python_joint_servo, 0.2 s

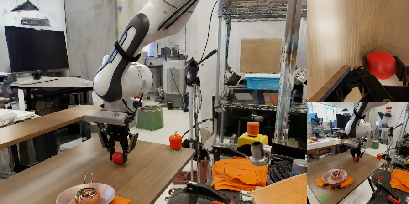R joints 13 53 -18 -95 23 144 68, 661 -42 20, -1 1 -100, 100 7 -1, 45. Camera 160 694 398, 44 -87 -20, -89 -45 0
arm.servo_j([0.218, 0.927, -0.308, -1.656, 0.396, 2.516, 1.195])
arm.gripper.move(0.045)

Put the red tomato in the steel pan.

arm.servo_j([0.254, 0.840, -0.342, -1.709, 0.377, 2.483, 1.228])
arm.gripper.move(0.004)
